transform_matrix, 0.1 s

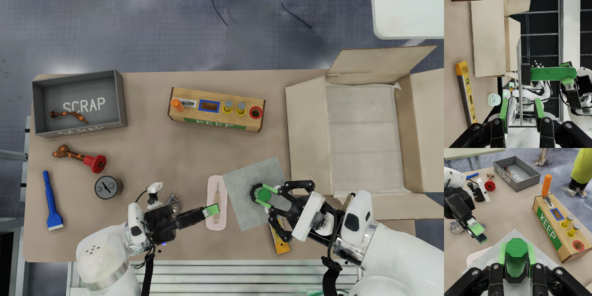R 415 -88 266, 37 80 -48, 90 -43 0, 29. L 375 26 164, 34 -94 -2, 0 -2 100, 37. Camera 445 -2 904, 11 1 -99, 1 -100 -1
right matrix: 0.202 0.905 0.375 0.415 0.431 -0.425 0.796 -0.088 0.880 0.001 -0.476 0.266; gripper: 0.029
left matrix: 0.939 0.002 0.345 0.375 0.345 -0.016 -0.939 0.026 0.004 1.000 -0.016 0.164; gripper: 0.037

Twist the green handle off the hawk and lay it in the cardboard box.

right matrix: 0.202 0.905 0.374 0.415 0.430 -0.426 0.796 -0.088 0.880 0.000 -0.475 0.267; gripper: 0.000
left matrix: 0.940 -0.005 0.342 0.375 0.342 0.001 -0.940 0.020 0.004 1.000 0.003 0.162
